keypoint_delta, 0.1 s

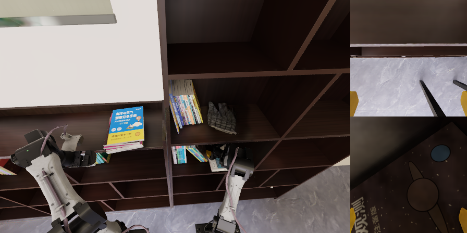R 224 885 566, -58 33 75, 7 93 -36, 94. L -426 582 307, -2 90 43, 100 -2 7, 94. Camera 993, -1 71 70, 100 1 0

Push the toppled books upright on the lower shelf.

R468500510495499497496500498 L500500500
